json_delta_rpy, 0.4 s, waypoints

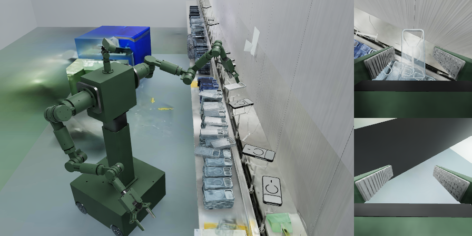R 676 -413 -29, 75 0 -66, 0 -100 0, 85. L 625 716 379, 28 41 -87, 85 -53 2, 83. Base. Head 59 28. Camera 1353 -1154 1293, -47 70 -54, 83 56 0

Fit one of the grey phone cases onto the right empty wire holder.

{"done": true}
